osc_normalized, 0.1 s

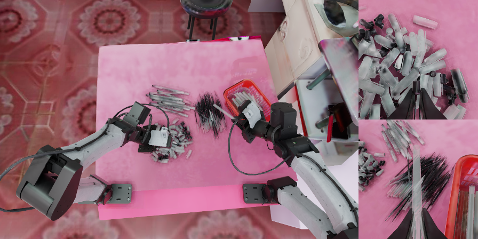R 253 -172 129, 50 59 -63, 75 -66 -2, 9. L 180 99 41, -10 -59 -80, -99 13 2, 8. Camera 0 40 862, 33 -1 -94, 0 -100 1

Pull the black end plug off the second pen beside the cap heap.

[0.036, -0.074, 0.009, -0.010, 0.009, -0.066, 1.00, -0.002, -0.001, -0.001, 0.000, 0.000, 0.000, 0.88]
